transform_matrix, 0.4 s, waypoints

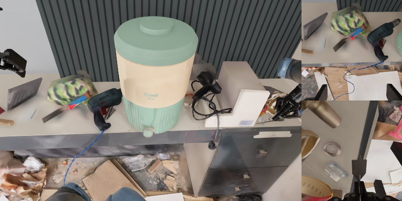R 546 -617 63, -10 42 -90, -98 -20 1, 5. L 371 367 428, 47 -1 -88, 1 -100 2, 88. Camera -109 0 774, 74 -4 -68, -3 -100 3
right matrix: 0.172 -0.980 -0.098 0.546 -0.885 -0.197 0.423 -0.617 -0.434 0.014 -0.901 0.063; gripper: 0.005
left matrix: 0.882 0.010 0.471 0.371 0.018 -1.000 -0.012 0.367 0.471 0.019 -0.882 0.428; gripper: 0.088

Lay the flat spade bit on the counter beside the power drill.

right matrix: -0.106 -0.994 0.029 0.414 -0.942 0.109 0.316 -0.550 -0.318 0.006 -0.948 0.083; gripper: 0.000
